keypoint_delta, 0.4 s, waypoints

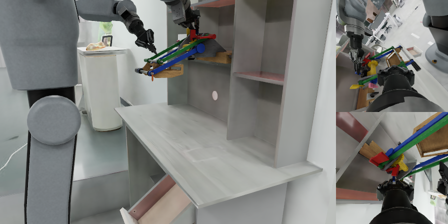R 119 -28 1110, 40 45 80, -92 26 30, 13. L -51 65 1090, 50 61 -62, -77 64 1, 0. Camera 410, 0 28 96, 100 0 0

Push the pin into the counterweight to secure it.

R502510501488503505512496497 L500500500
